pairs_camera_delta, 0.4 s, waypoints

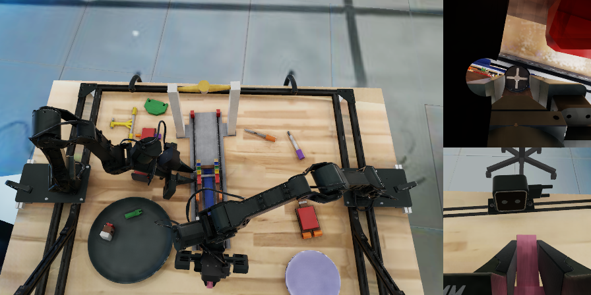R -30 358 881, -8 93 36, -100 -9 1, 15. L -101 91 1056, 86 28 43, -6 -77 64, 33. Camera 1037, 2 -40 -92

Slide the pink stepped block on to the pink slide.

R: position x=+5 y=-1 z=+9 rotation rx=+0.3 ry=-2.3 rz=-5.5 grip=-15 | L: position x=+0 y=+0 z=+0 rotation rx=+0.0 ry=+0.0 rz=-0.1 grip=-33
